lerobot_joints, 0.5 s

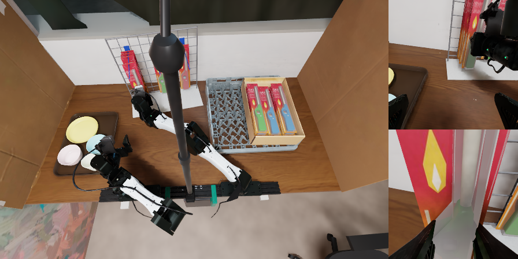R joints 54 158 140 6 36 6, 518 264 175, 95 27 -16, 28 -96 1, 36. L joints 53 20 8 -1 50 2, 223 337 200, 99 6 -13, 7 -99 12, 91. Camera -186 -19 976, 49 -1 -87, -4 -100 -1
{"right_j1.pos": 53.9, "right_j2.pos": 157.6, "right_j3.pos": 140.0, "right_j4.pos": 6.0, "right_j5.pos": 36.3, "right_j6.pos": 6.3, "right_grip.pos": 40, "left_j1.pos": 52.9, "left_j2.pos": 19.6, "left_j3.pos": 8.0, "left_j4.pos": -1.2, "left_j5.pos": 50.4, "left_j6.pos": 1.8, "left_grip.pos": 100}

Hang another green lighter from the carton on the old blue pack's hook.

{"right_j1.pos": 53.3, "right_j2.pos": 158.7, "right_j3.pos": 142.4, "right_j4.pos": 5.4, "right_j5.pos": 34.9, "right_j6.pos": 5.7, "right_grip.pos": 0, "left_j1.pos": 52.9, "left_j2.pos": 19.6, "left_j3.pos": 8.0, "left_j4.pos": -1.2, "left_j5.pos": 50.4, "left_j6.pos": 1.8, "left_grip.pos": 100}
